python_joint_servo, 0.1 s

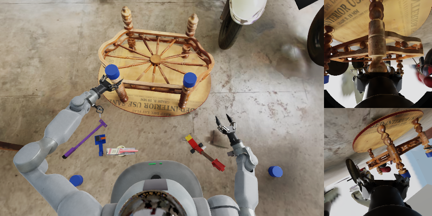R joints -85 59 47 86 -124 -1 40, 463 -397 313, 94 34 -8, -27 85 45, 96. L joints 1 -36 57 -66 106 14 -19, 706 236 364, 76 -59 -29, 61 79 0, 73. Camera 149 -5 1426, 31 -3 -95, -1 -100 2
right.servo_j([-1.479, 1.038, 0.821, 1.495, -2.161, -0.024, 0.690])
right.gripper.move(0.096)
left.servo_j([0.024, -0.623, 0.998, -1.154, 1.849, 0.244, -0.334])
left.gripper.move(0.073)

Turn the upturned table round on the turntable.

right.servo_j([-1.639, 1.011, 0.903, 1.592, -2.067, 0.083, 0.527])
left.servo_j([0.047, -0.626, 0.993, -1.166, 1.845, 0.277, -0.304])
left.gripper.move(0.072)
